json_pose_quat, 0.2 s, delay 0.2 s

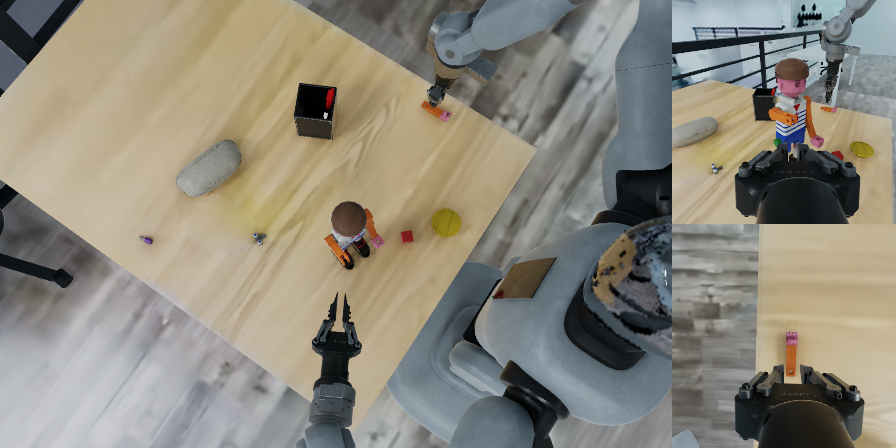R 408 -374 55, 1 0 -100, -3 100 0, 22. L 321 160 218, 46 -80 -38, -87 -50 0, 13. Camera 251 250 1356, 14 -18 -97, -82 -57 -1
{"right": {"position": [0.408, -0.374, 0.055], "rotation": [0.006, -0.013, 1.000, 0.001], "gripper": 0.022}, "left": {"position": [0.321, 0.160, 0.218], "rotation": [0.280, 0.719, -0.416, 0.482], "gripper": 0.013}}

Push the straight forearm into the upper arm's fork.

{"right": {"position": [0.406, -0.372, 0.033], "gripper": 0.034}, "left": {"rotation": [0.279, 0.719, -0.416, 0.482], "gripper": 0.012}}
